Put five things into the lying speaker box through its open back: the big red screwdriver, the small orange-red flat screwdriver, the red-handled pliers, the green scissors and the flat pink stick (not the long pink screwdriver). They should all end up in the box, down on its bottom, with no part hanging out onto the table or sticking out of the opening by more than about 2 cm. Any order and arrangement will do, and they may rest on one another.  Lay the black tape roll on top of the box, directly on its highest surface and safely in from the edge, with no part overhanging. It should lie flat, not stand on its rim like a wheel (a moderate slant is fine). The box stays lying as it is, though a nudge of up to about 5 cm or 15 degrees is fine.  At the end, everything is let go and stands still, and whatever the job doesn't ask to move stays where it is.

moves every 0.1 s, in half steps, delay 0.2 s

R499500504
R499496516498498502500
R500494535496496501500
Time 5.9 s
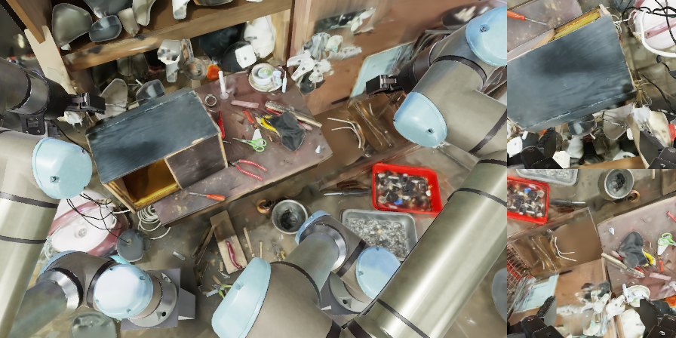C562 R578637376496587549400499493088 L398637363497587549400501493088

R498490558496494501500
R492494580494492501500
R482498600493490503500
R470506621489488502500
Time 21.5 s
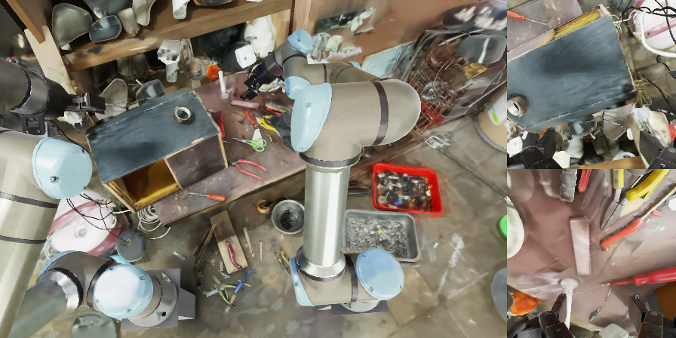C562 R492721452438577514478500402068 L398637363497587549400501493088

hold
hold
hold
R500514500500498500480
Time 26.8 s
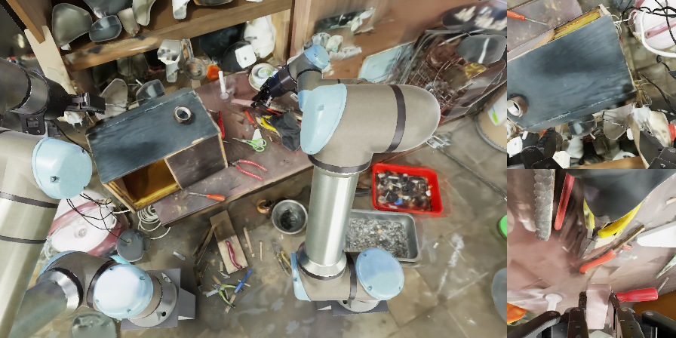C562 R497715431438578512481500402025 L398637363497587549400501493088

R517486304499504496490
R514500299499504496490
R513514305499504496490
R510524319499502496490
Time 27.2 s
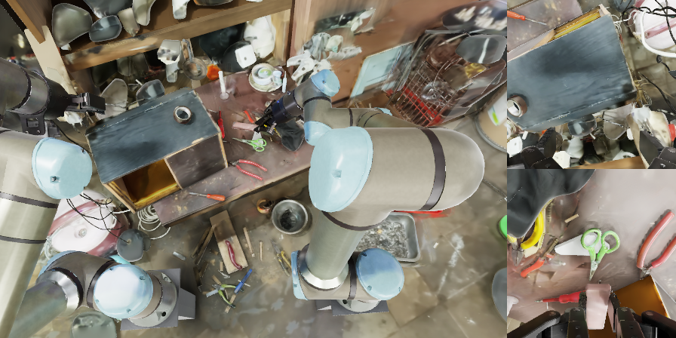C562 R500711396441580513478500402025 L398637363497587549400501493088

R511532339499502496490
R508534365
R504530397498502498490
R503522438
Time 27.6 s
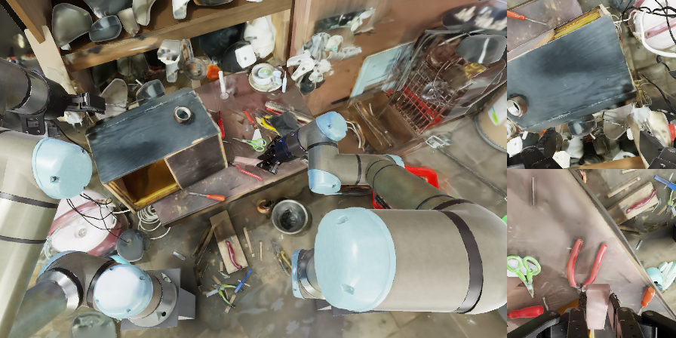C562 R501716366443581514477500403025 L398637363497587549400501493088

R501510472
R499504492
hold
hold
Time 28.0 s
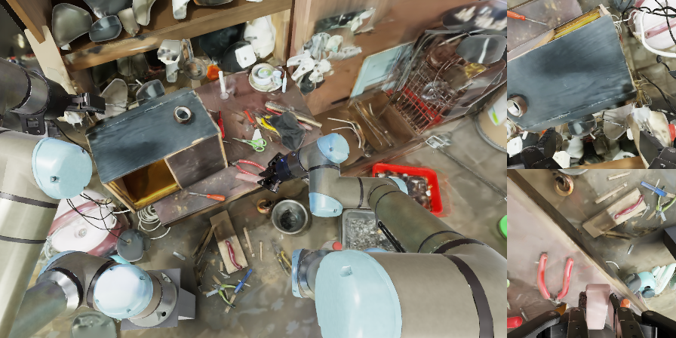C562 R502718359444582514476500403025 L398637363497587549400501493088

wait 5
R494502499
R474502499500498498490
R445502498501496496490
R411502496501496494490
R382506489501496496490
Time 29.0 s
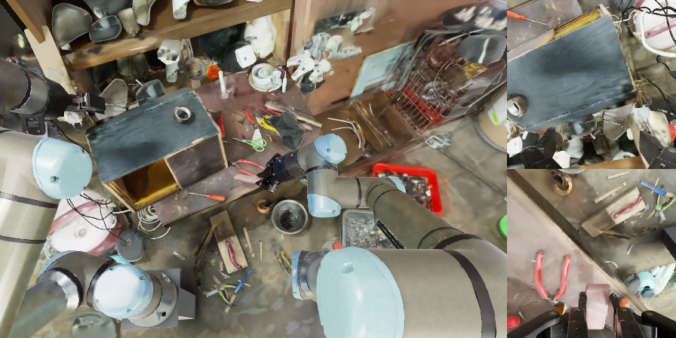C562 R498719358445582513477500403025 L398637363497587549400501493088

R356508474502496498490
R337512456504496503490
R325512434503496507490
R326516416502496511490
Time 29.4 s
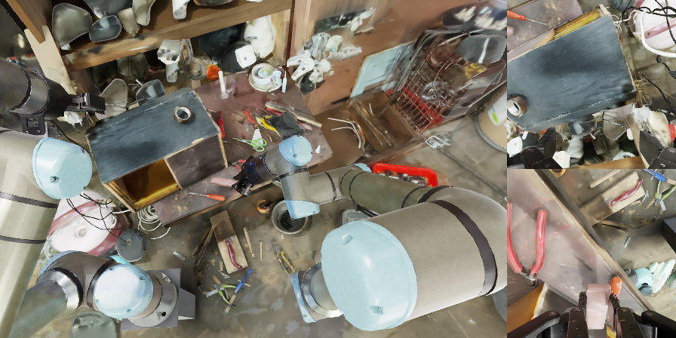C562 R477720355446583513479501402025 L398637363497587549400501493088

R340516404500496512490
R363516402500498512490
R396512414498498510490
R433508441499498506490
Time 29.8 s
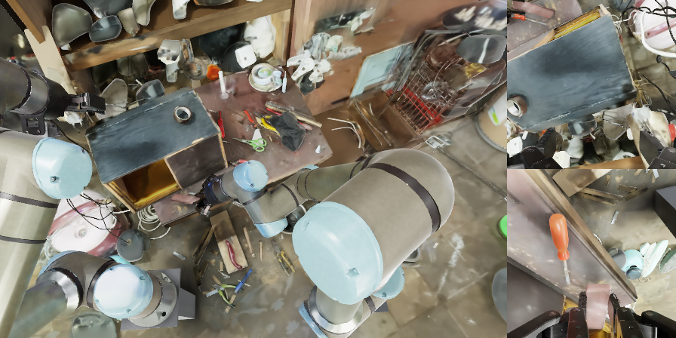C562 R444723338439579512482501402025 L398637363497587549400501493088

R470502474
R493500495
hold
hold
